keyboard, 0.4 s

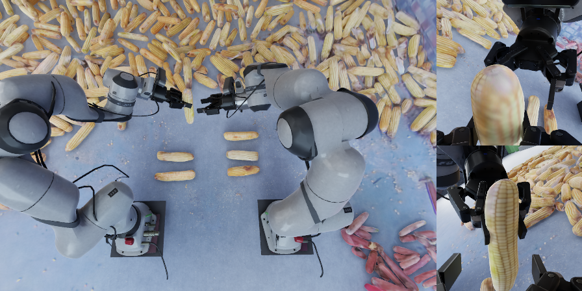R -87 903 493, -96 27 0, 14 50 85, 78. L -138 901 509, 89 46 -7, 17 -47 -86, 45. Camera 1165, 0 95 32, 100 0 0

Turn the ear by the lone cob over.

R> a3 x1 L> r4 w1 l1 x40
